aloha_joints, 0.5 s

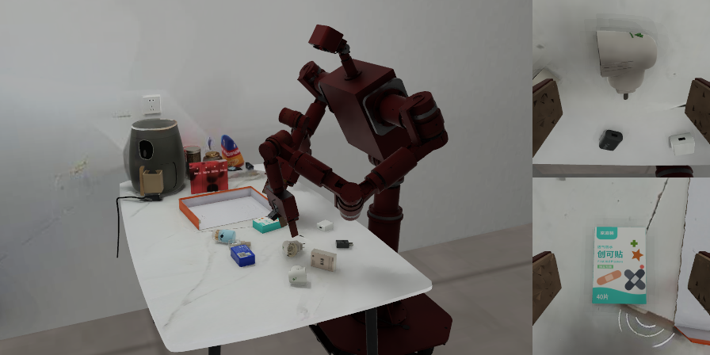R joints 162 -114 -127 -89 -4 110 27, 360 14 128, 48 13 -87, 27 -96 0, 74. L joints 0 85 -36 -76 -66 119 -64, 389 244 99, -27 -1 -96, 6 -100 0, 74. Camera 986 1678 841, -32 -88 -34, -94 34 0
[0.005, 1.489, -0.632, -1.328, -1.149, 2.068, -1.114, 0.99, 2.834, -1.987, -2.214, -1.546, -0.064, 1.918, 0.465, 1.00]

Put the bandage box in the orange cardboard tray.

[0.005, 1.489, -0.632, -1.328, -1.149, 2.068, -1.114, 1.00, 2.809, -1.973, -2.228, -1.528, -0.062, 1.874, 0.477, 1.00]
